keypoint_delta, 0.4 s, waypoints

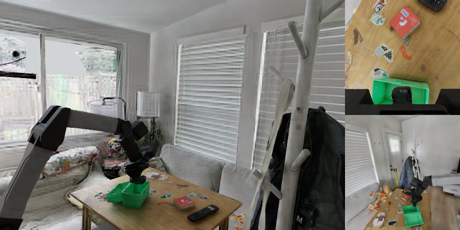R -130 383 919, 45 87 23, -11 31 -95, 31. Camera 502, 1 12 99, 100 -5 0

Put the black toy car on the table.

R530487409536499413489499464
